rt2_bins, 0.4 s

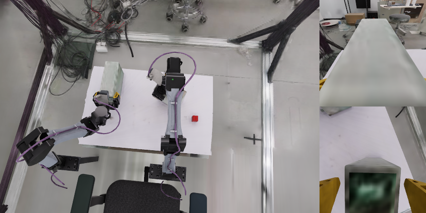R 440 -235 221, 24 31 -92, 90 -43 9, 93. L 406 63 118, 96 0 -28, 0 -100 0, 81. Camera 118 -255 1075, 24 2 -97, 9 -100 0

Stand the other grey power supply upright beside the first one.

0 129 127 110 112 137 126 0 129 131 129 128 127 134 134
